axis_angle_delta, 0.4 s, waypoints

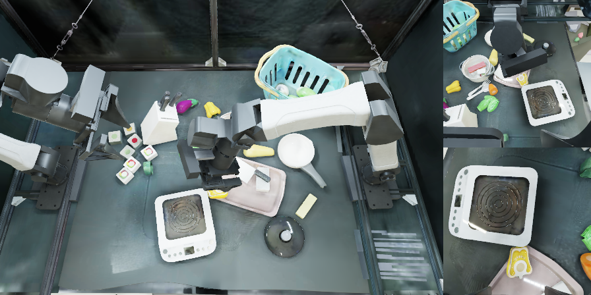R -35 -25 102, -25 34 -91, 94 32 -13, 67. L -15 192 289, -3 -75 -66, -100 4 0, 73. Camera -283 -23 827, 42 0 -91, 0 -100 0

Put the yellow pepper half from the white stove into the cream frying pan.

right position: 0.2 -0.2 -2.8; rotation: -0.75 0.59 0.29 7.0; gripper: 6.8
left position: 0.0 0.1 -0.1; rotation: 0.27 -0.54 -0.79 0.3
